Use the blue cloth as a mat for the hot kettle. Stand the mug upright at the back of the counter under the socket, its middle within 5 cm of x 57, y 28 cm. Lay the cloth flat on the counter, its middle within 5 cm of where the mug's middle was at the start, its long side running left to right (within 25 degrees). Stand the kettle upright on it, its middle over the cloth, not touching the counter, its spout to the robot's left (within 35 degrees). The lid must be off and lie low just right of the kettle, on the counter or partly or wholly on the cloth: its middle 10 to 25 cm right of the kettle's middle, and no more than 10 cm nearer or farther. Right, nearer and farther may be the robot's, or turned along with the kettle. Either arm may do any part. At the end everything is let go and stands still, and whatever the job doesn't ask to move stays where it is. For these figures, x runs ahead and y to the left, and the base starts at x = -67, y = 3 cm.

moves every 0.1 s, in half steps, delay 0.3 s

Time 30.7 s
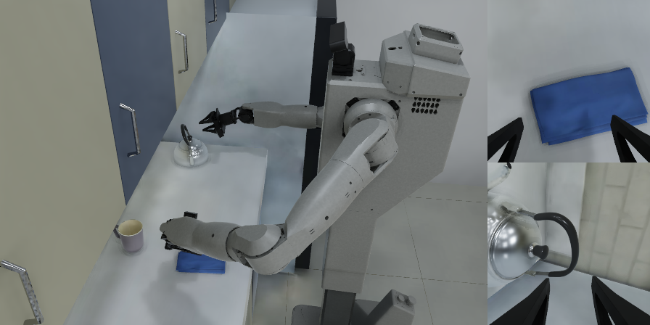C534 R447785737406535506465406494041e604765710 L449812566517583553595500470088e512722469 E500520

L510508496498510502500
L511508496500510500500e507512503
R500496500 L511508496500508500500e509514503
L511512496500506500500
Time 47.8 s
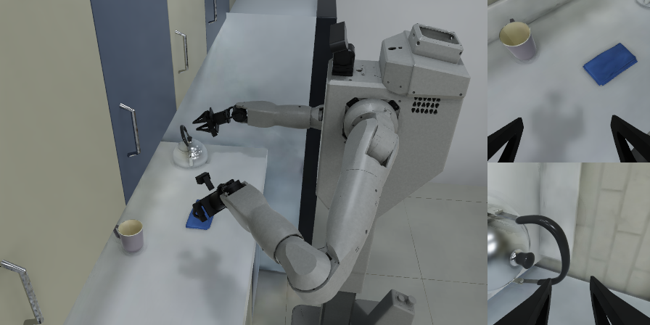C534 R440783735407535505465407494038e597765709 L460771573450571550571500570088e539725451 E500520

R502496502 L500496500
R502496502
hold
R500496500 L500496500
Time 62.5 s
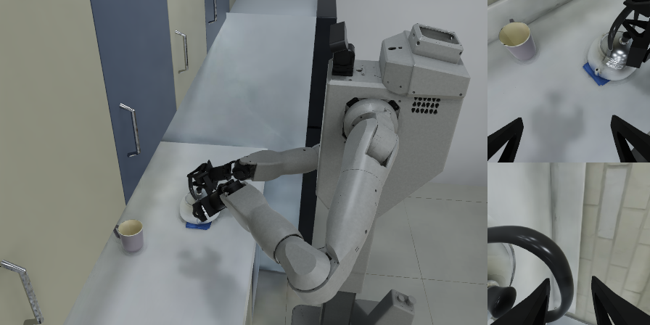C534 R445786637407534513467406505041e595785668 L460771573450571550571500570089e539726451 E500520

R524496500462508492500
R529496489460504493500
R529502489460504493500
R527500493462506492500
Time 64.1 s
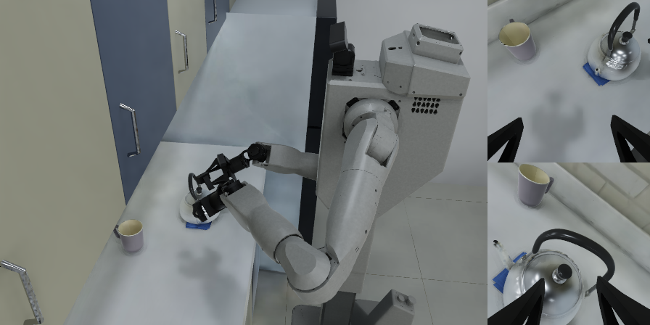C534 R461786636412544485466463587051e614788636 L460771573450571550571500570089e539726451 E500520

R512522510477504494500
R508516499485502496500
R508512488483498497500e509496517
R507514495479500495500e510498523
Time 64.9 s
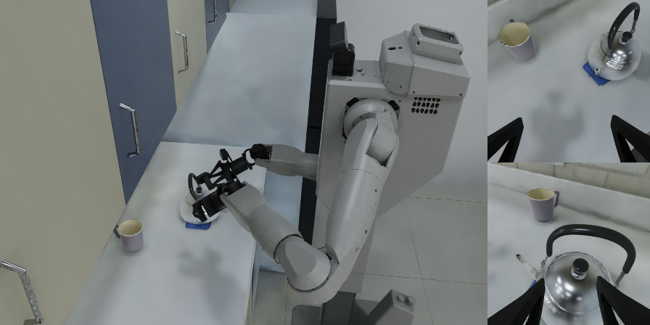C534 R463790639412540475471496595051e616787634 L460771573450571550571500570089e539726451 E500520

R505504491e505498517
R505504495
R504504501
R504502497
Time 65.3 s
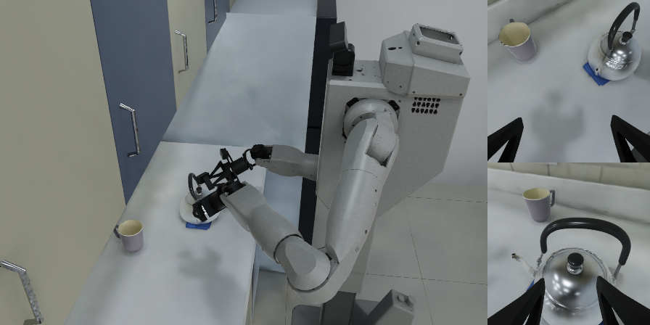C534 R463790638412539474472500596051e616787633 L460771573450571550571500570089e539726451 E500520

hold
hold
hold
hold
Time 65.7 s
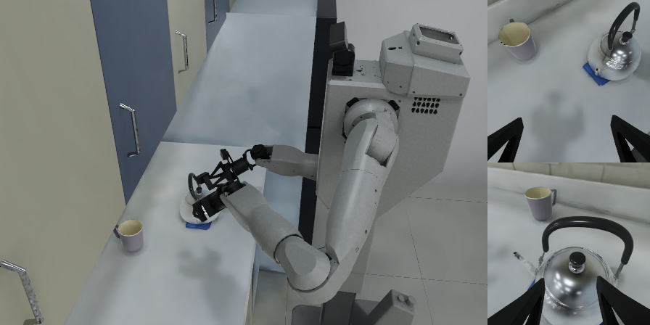C534 R464791638412540473471500596051e617787634 L460771573450571550571500570089e539726451 E500520

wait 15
R478512502
R458528503502498500500
R441532498e450504527
R436514495e446502528
R451506498
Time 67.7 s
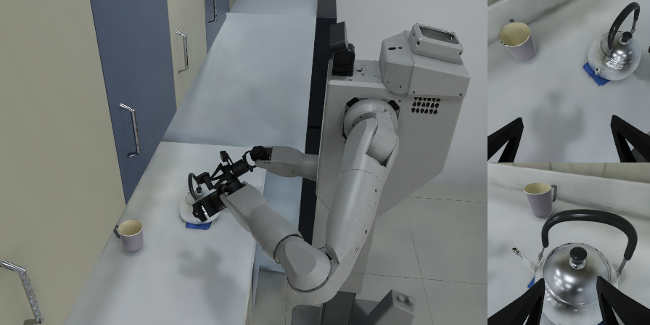C534 R462797638414542473470501595051e615787636 L460771573450571550571500570089e539726451 E500520

R461504499
R466502494
R476500492e480498516
R485490494500500502460e489498516
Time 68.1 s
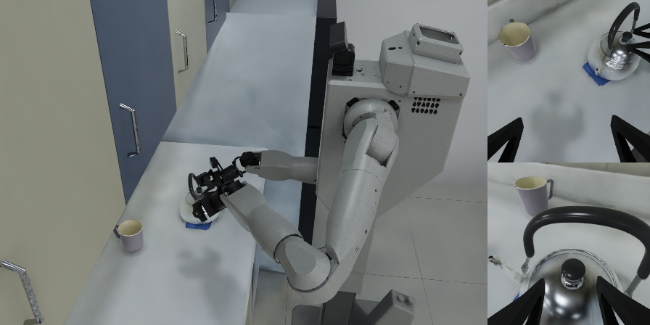C534 R452801638413542473470500595051e607788639 L460771573450571550571500570089e539726451 E500520

R494490501500500502460
R495490509500502502463
R496490503500500502476
R496490503500500502476
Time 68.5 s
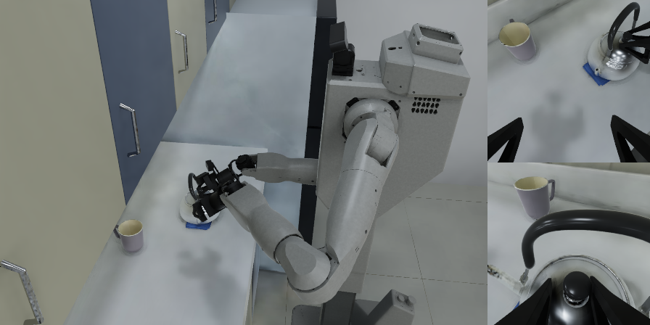C534 R450802635413542472470501595031e605788640 L460771573450571550571500570089e539726451 E500520

R498492502500500500476
R497484505
R497476507
R505470507
R515462507
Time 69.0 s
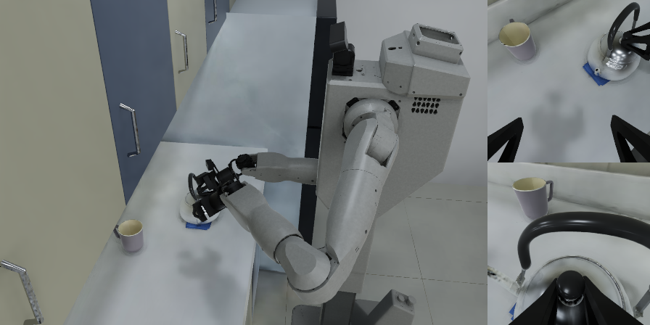C534 R450801636413542472470500595024e605788640 L460771573450571550571500570089e539726451 E500520

R513476506e513496518
R508488501e511496516
R506500501
R504502499
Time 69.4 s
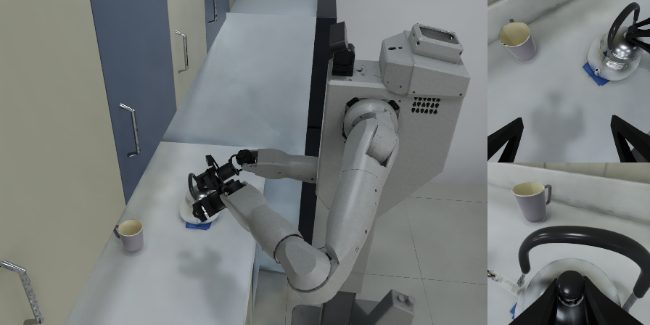C534 R450794638413540473470500595024e605788642 L460771573450571550571500570089e539726451 E500520

R504502497
R503500495
R502500498
hold
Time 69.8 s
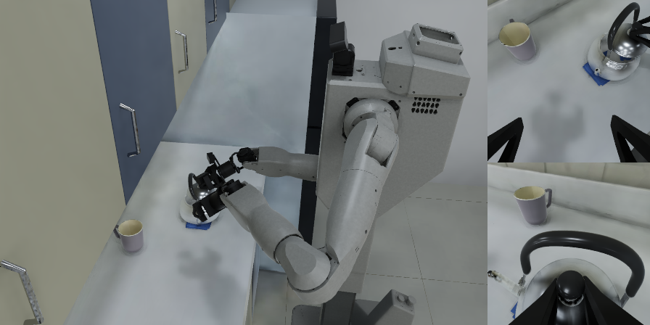C534 R451795638413541473470499595024e605788643 L460771573450571550571500570089e539726451 E500520

hold
hold
hold
R500496498
hold
R500496500
R500496500
R500496500
hold
hold
R500496500
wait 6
R529494505
R559492510
R552496509
R551500526
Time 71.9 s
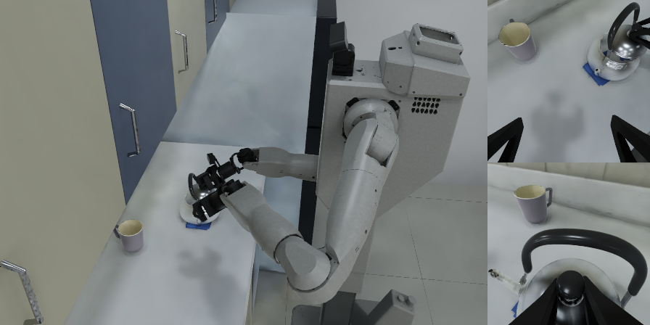C534 R452795638413541473470500595024e608788643 L460771573450571550571500570089e539726451 E500520

R553492536
R560488542
R540500558
R515504566
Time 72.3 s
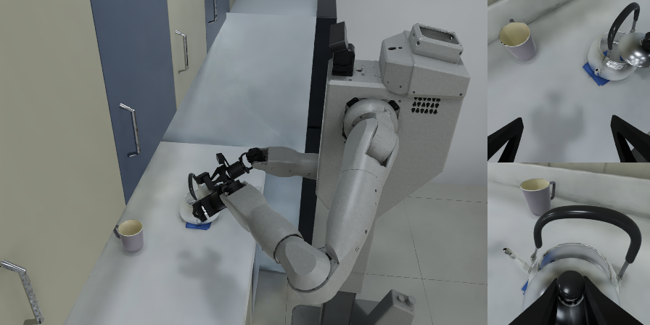C534 R463794641413541472470500595024e617787645 L460771573450571550571500570089e539726451 E500520

R499496577
R490492581
R485496578
R483498576
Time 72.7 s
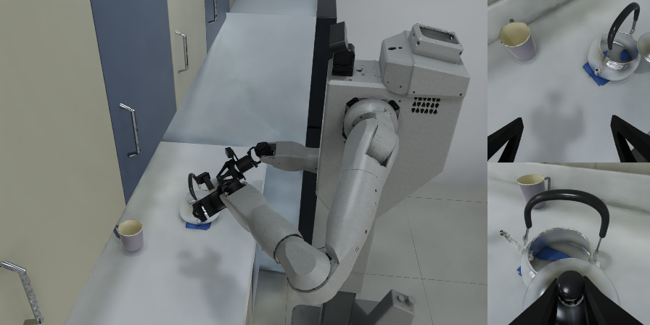C534 R469796651414542472470501595024e622786650 L460771573450571550571500570089e539726451 E500520

R478510575
R475522569
R476530561
R473542545
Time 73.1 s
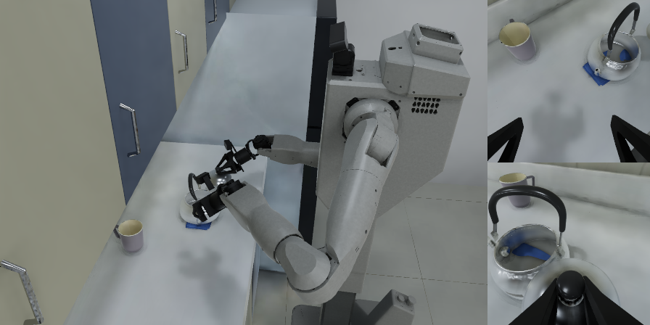C534 R467797666413542473470500595024e619786657 L460771573450571550571500570089e539726451 E500520

R471552531
R475548519
R481548509
R483552507
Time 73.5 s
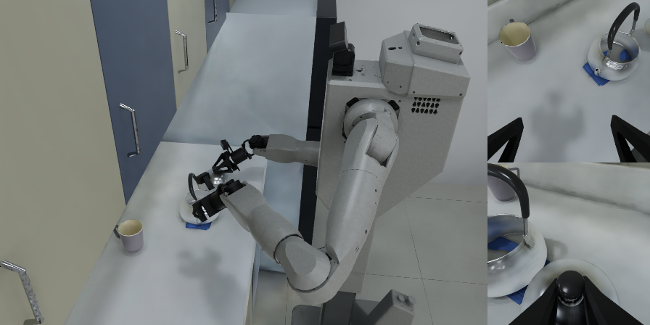C534 R462807677413542473470500596024e614786662 L460771573450571550571500570089e539726451 E500520

R487542506
R492534501
R496514501500500502528
R496498499500500502528
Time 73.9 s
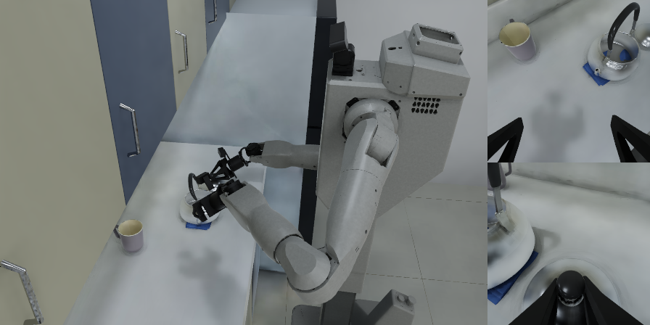C534 R459818679413542473470501595024e611786663 L460771573450571550571500570089e539726451 E500520

R496494501502500502524
R496494501502500500506
R496494501
R496494501
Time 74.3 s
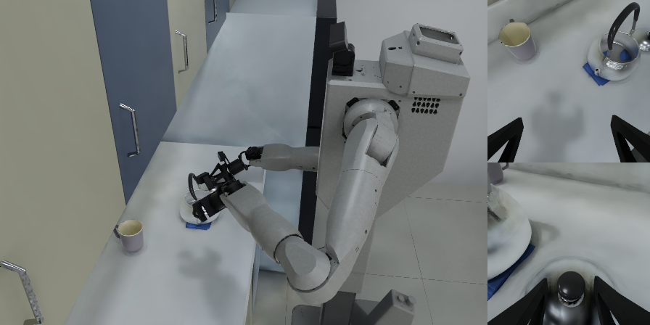C534 R459820679413541472470500595048e610786662 L460771573450571550571500570089e539726451 E500520

R496494501
R519470507500500500538
R541448513500500500538
R560426520500500502524 L500496500
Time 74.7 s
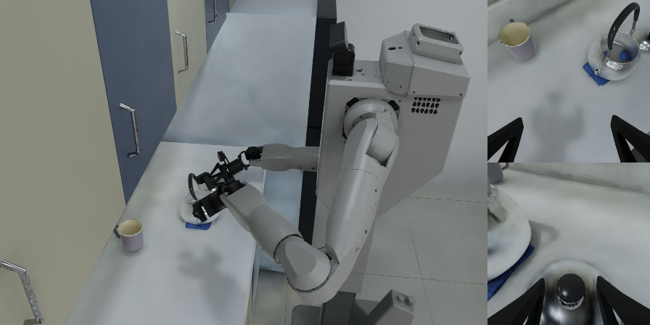C534 R459819679413541473470500595051e611786662 L460771573450571550571500570089e539726451 E500520

R575428526500500500505
R575430524e575478526
R570430518e569478525
R542460511
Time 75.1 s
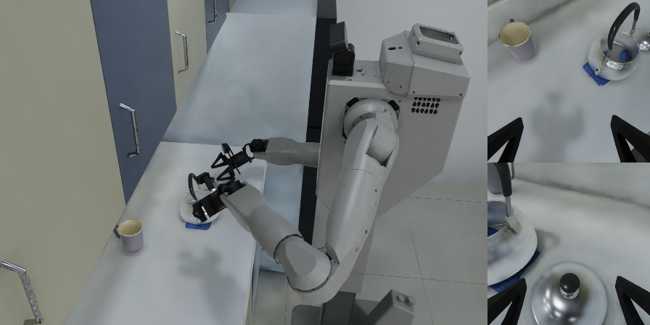C534 R467807682413540473470499595088e618785664 L460771573450571550571500570089e539726451 E500520

R519486507
R506504497
R502502498
hold
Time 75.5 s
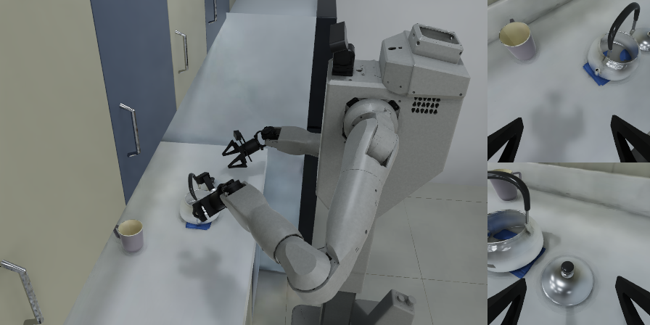C534 R476797685412540473470498595088e627783667 L460771573450571550571500570089e539726451 E500520

hold
hold
hold
hold
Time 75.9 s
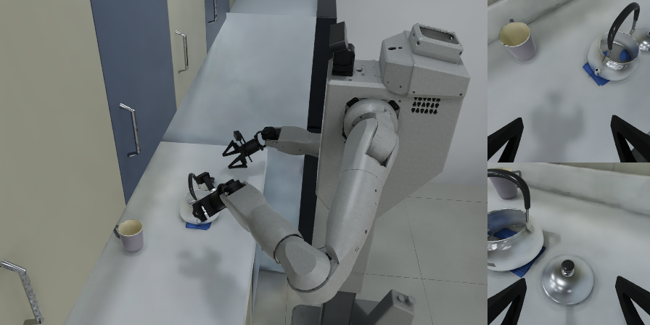C534 R476797684413540473470498595088e627783667 L460771574450571550571500570089e539726451 E500520

hold
hold
hold
R500496500
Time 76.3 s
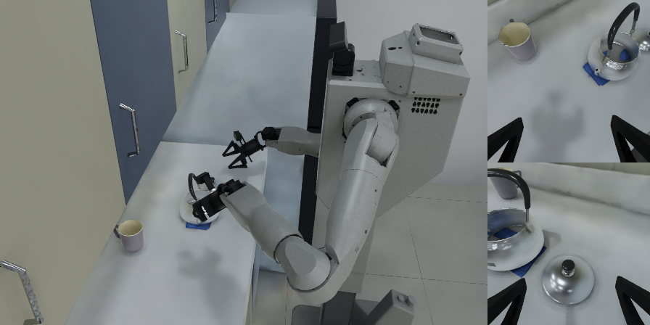C534 R476798684413540473470499595088e627783667 L460771574450571550571500570089e539726451 E500520

R500496498
hold
hold
R500496502
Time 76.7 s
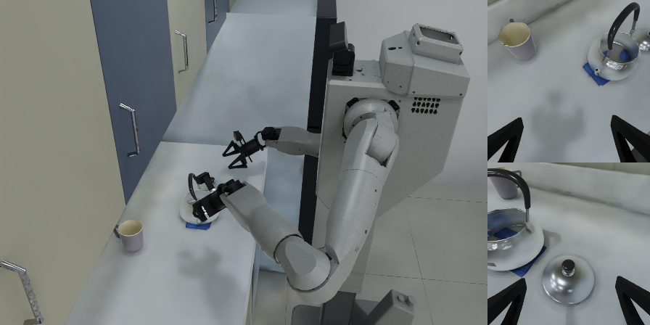C534 R476798684413540473470499595088e627783667 L460771574450571550571500570089e539726451 E500520

R500496502
R500496502
R500496500
R500496500
R500496500
R500496500
R500496500
R500496502
R500496502
R500496500
R500496500
R500496500
done
